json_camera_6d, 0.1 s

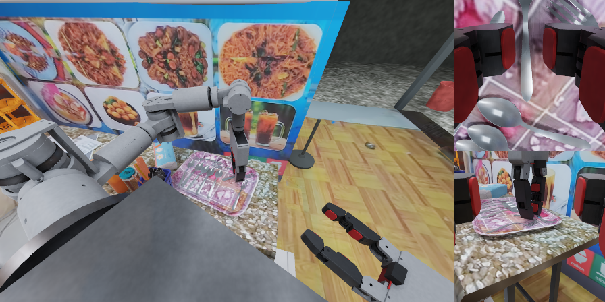R 286 221 478, -63 -53 56, 77 -44 46, 106. L 55 129 799, 4 73 69, 11 68 -72, 41. Base. Head 35 43. Camera 665, 0 -73 -68
{"right": {"position": [0.286, 0.221, 0.478], "rotation": [-0.003, -0.724, -0.690, 0.773, -0.440, 0.458], "gripper": 0.106}, "left": {"position": [0.055, 0.129, 0.799], "rotation": [0.993, -0.104, 0.054, 0.111, 0.680, -0.725], "gripper": 0.041}, "base": [0.000, 0.000, 0.000], "head": [0.610, 0.751]}

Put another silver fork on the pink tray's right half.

{"right": {"position": [0.286, 0.220, 0.478], "rotation": [-0.002, -0.724, -0.690, 0.773, -0.438, 0.458], "gripper": 0.106}, "left": {"position": [0.055, 0.135, 0.804], "rotation": [0.993, -0.103, 0.054, 0.110, 0.680, -0.725], "gripper": 0.033}, "base": [0.000, 0.000, 0.000], "head": [0.610, 0.749]}
